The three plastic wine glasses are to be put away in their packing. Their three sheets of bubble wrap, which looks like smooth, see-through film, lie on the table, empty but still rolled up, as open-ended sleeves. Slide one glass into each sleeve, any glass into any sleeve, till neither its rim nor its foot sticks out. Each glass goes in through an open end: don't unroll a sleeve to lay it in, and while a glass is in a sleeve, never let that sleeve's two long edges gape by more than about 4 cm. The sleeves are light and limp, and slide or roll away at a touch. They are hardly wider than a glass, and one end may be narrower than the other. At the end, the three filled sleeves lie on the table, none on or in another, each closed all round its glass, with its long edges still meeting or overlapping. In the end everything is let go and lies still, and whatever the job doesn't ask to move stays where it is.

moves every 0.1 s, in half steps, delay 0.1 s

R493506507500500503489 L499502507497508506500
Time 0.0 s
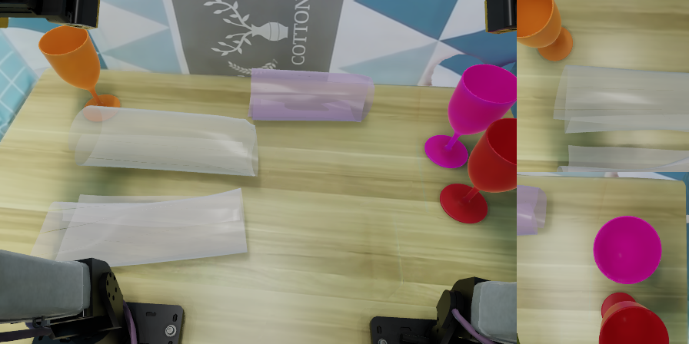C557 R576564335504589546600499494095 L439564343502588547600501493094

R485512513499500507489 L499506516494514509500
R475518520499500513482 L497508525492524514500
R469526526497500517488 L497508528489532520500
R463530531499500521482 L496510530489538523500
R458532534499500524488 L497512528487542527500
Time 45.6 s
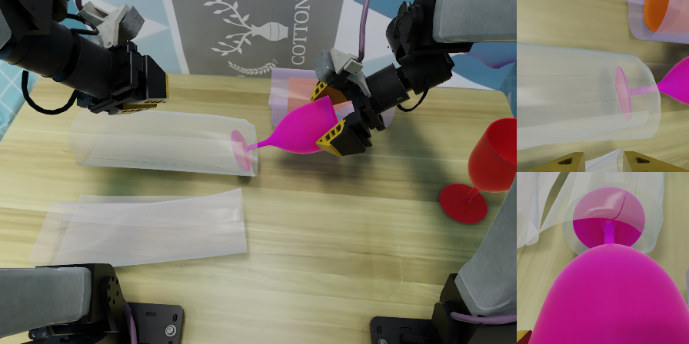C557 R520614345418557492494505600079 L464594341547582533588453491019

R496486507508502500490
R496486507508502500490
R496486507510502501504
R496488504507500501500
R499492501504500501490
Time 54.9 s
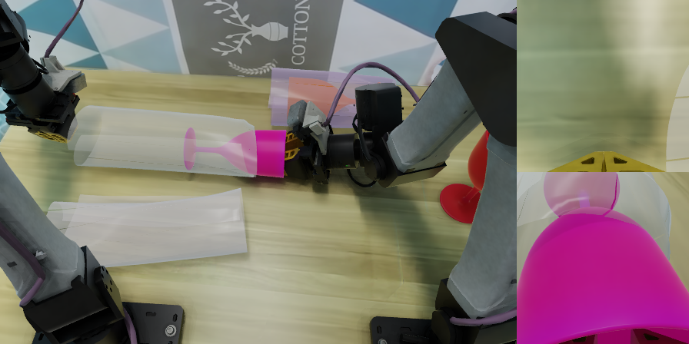C557 R502631344407531521522500598017 L410630352500600500599500486000

R453488507503504514500
R455486509503504514500
R458492509500504508500
R459498510499504504500
R462498510
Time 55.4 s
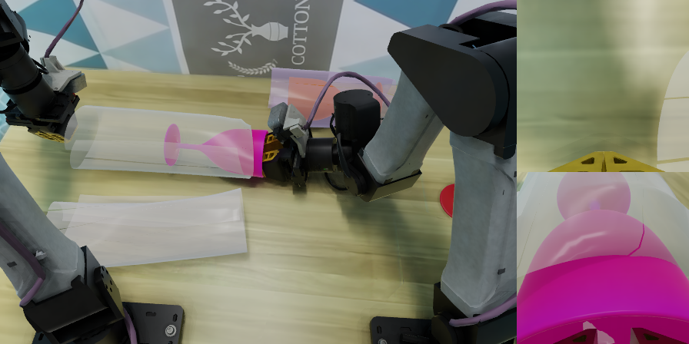C557 R493631344405525520521501598016 L410630352500600500599500486000

R466500509
R472502506
R483502506
R486502506
R486502506
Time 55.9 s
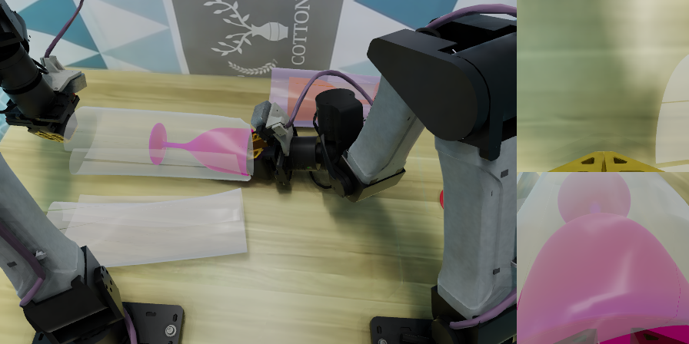C557 R488631344405525520521501598016 L410630352500600500599500486000

R480502506
R479504504500502500500
R482504504
R489502503
R493502501
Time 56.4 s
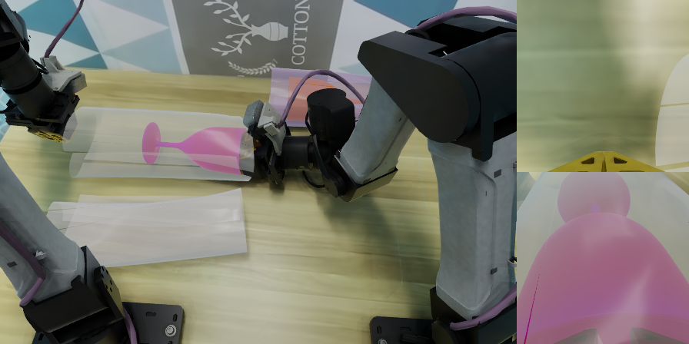C557 R485631345405525520521501598016 L410630352499600500599501486000

R496502501
R496502501
R496502501
R497502503
hold
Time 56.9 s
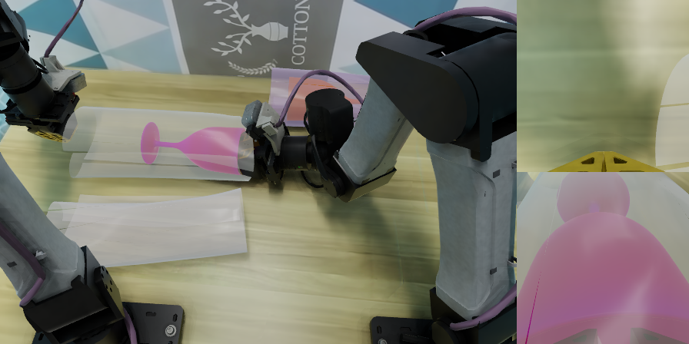C557 R484631345406525521522501598016 L410629352499600500599501486000

hold
hold
hold
R514498494499498499500 L492492500
R528496491 L484484501
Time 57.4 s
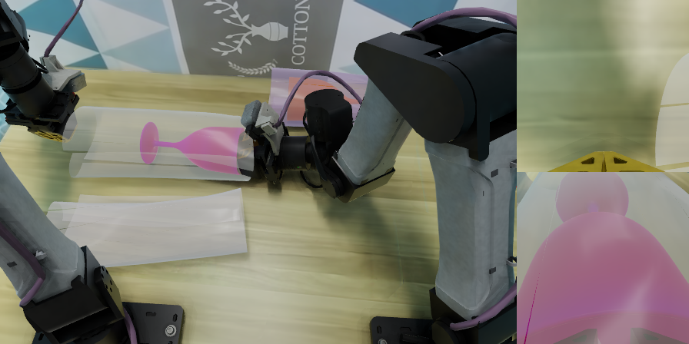C557 R484631345406525521522501597016 L410629352499600500599501486000

R552490484499494499500 L480460503
R571482477499492499500 L482442499
R582468471500490500500 L486430486
R583462464499486499500 L494426475496500496500
R566472459497486497500 L501438467496500493500
